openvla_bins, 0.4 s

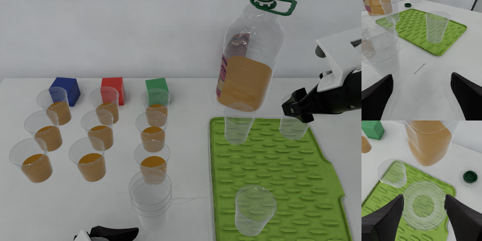R 223 -30 551, -27 11 96, 90 -31 29, 58. L -51 201 439, 71 -9 70, 63 53 -57, 82. Camera 511, 0 -70 -71

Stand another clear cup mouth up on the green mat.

128 143 144 124 131 133 159 104 111 145 131 136 139 237
